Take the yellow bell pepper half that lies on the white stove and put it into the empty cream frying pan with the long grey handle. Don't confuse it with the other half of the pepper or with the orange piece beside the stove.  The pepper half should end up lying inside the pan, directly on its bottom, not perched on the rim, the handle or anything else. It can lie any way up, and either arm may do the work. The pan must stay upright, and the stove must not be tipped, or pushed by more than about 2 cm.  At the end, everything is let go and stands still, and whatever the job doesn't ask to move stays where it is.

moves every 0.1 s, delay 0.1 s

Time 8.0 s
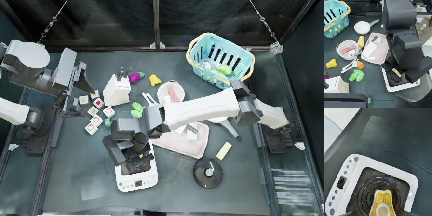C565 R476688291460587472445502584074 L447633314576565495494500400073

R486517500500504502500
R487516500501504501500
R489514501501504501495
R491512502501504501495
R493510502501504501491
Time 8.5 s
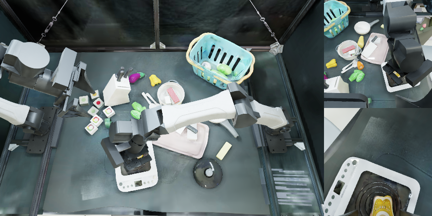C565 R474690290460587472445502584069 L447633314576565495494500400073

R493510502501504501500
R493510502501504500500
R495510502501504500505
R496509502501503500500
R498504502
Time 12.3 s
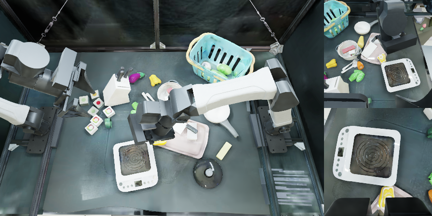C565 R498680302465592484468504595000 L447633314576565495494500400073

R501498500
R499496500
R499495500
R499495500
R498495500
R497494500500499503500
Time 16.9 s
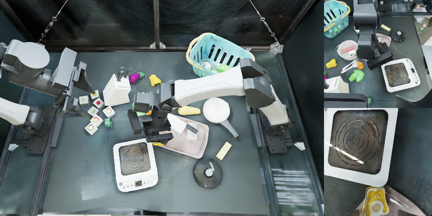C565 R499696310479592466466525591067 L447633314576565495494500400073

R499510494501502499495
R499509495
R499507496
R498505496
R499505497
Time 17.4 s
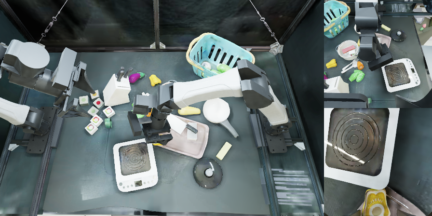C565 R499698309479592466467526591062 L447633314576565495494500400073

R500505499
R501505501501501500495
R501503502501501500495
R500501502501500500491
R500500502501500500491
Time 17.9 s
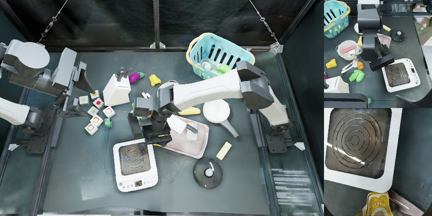C565 R499699308479592466468526591054 L447633314576565495494500400073

R499499501501500500495
R500499501500500500491
R500499500500500500495
R500499500500500500491
R500499501500499500491
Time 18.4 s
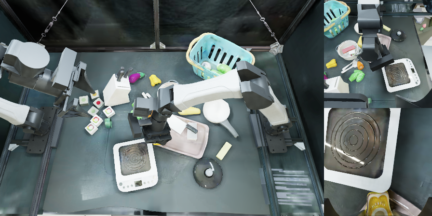C565 R499700308479592467468525591046 L447633314576565495494500400073

R500499501500499500495
R499499501500499501495
R500499501500500500495
R500499500500500500505
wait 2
R500495502500500500490
R501490503
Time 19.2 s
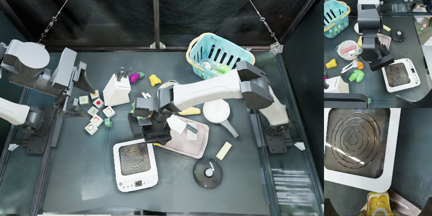C565 R499700308479592467468525591045 L447633314576565495494500400073

R502485503
R504480503
R507462509501500500490
R511444514502501500490
R519431521506505498490
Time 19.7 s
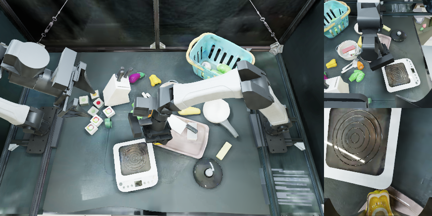C565 R500696309482593467469526591045 L447633314576565495494500400073

R528424526510508497490
R539434526512509496490
R547449525511510494490
R548465522510511493490
R553481522509511491490
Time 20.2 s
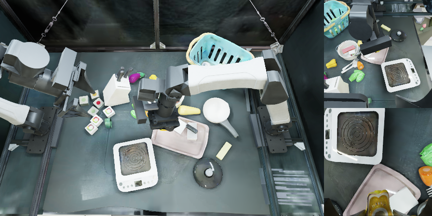C565 R507677316481596479475516596045 L447633314576565495494500400073

R555490522510512490490
R552492521509511492490
R550489521510511494490
R548488521510511496490
R546489520510511496490
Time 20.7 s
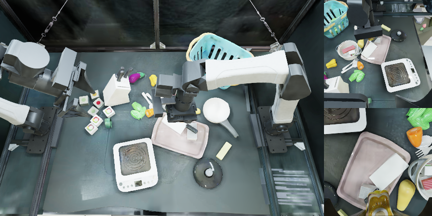C565 R525677323490599492486507599045 L447633314576565495494500400073

R546491520510512496490
R547494521510512495490
R546496520510511495490
R546498520510511496490
R545500519510511496490
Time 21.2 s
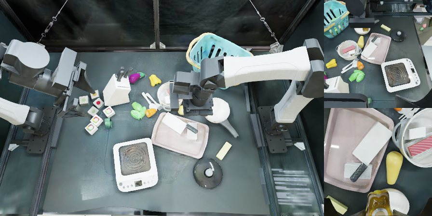C565 R542677331498600505498494600045 L447633314576565495494500400073

R541502518509510497490
R528499514507508499490
R521501512505506501490
R517502511504505503490
R517504510503504503490
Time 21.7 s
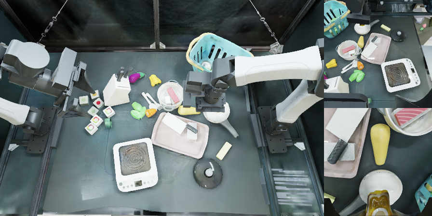C565 R553679335505599512504488599045 L447633314576565495494500400073

R513503509503503504490
R508502508502501505490
R506501507502501505490
R505500507502500505490
R505500507502500504490
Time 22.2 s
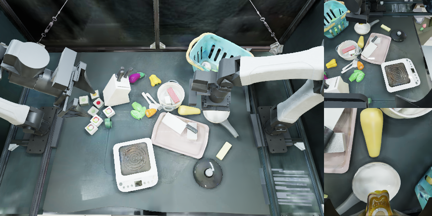C565 R559682337506599513508486599045 L447633314576565495494500400073

R506501506502500504490
R505500506502500504490
R504499505502499504490
R501497504502499504490
R500497503501499504490
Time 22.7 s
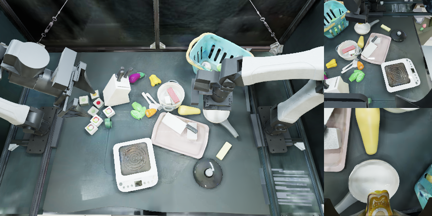C565 R561683338506599514508486599045 L447633314576565495494500400073

R500497503501499504490
R500496503501500504490
R500497502501500503490
R500498501
hold
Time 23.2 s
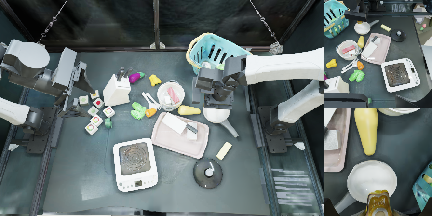C565 R561682339503599515508485599045 L447633314576565495494500400073

hold
hold
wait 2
R497509499
R493519498
R492528497
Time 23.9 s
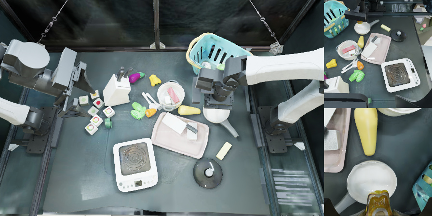C565 R561683339502599515508485599045 L447633314576565495494500400073

R492532497
R492526497
R492522497
R492519497
R495520497
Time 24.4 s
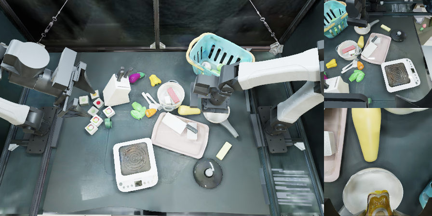C565 R560692339502599515508485599045 L447633314576565495494500400073

R497519497
R497517497
R497515497
R498515497
R499515496
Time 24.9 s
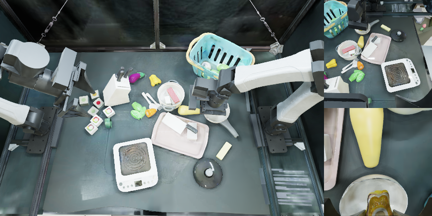C565 R559697340501599515508485599045 L447633314576565495494500400073

R499513496
R499510496
R499508496
R500507496
R501507496
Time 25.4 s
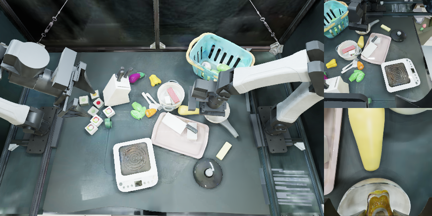C565 R558699340501599516508484598045 L447633314576565495494500400073

R501505496
R501503498
hold
hold
hold
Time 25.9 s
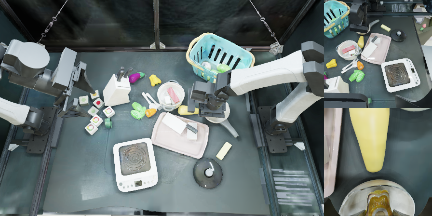C565 R559700339503599515508485598045 L447633314576565495494500400073

R500500500500500500514
R500500500500500500514
R500500499500500500511
hold
hold
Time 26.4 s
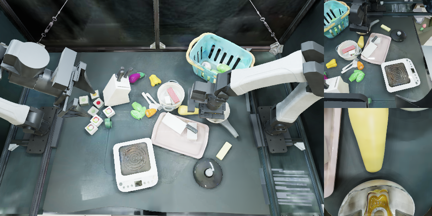C565 R559700339503599515509484598057 L447633314576565495494500400073

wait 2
R500489500
R500479499
R500459499
R498440499
R497425498500500502516
R502421496500500501516
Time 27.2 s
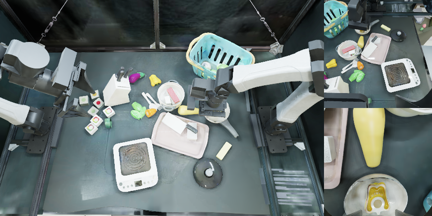C565 R556688339501599516509484598066 L447633314576565495494500400073

R511444495499500498507
R517468495499500495500
R519485495498500494500
R514489497499500496500
R509489498
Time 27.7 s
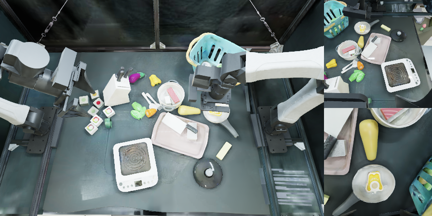C565 R557677338502599516508484598074 L447633314576565495494500400073

R506490498
R504490499
R501491500
R498494500
R497497500
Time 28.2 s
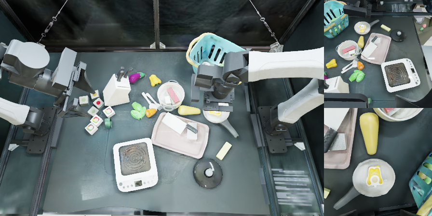C565 R559674338503599515508484598074 L447633314576565495494500400073

hold
hold
hold
hold
hold
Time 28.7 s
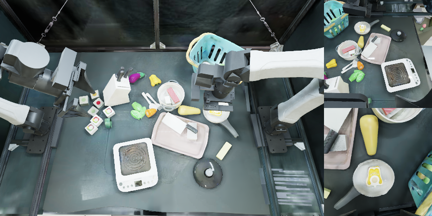C565 R559674338502599515508484598074 L447633314576565495494500400073

hold
hold
hold
hold
hold
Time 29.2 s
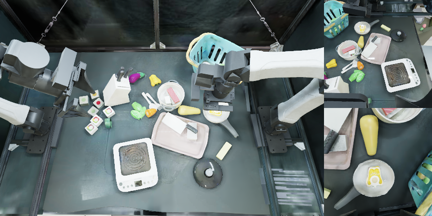C565 R559674338502599515508484598074 L447633314576565495494500400073

hold
hold
hold
hold
hold
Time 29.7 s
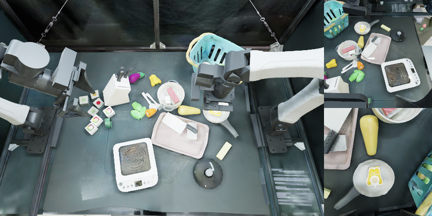C565 R559674338502599515508484598074 L447633314576565495494500400073

done
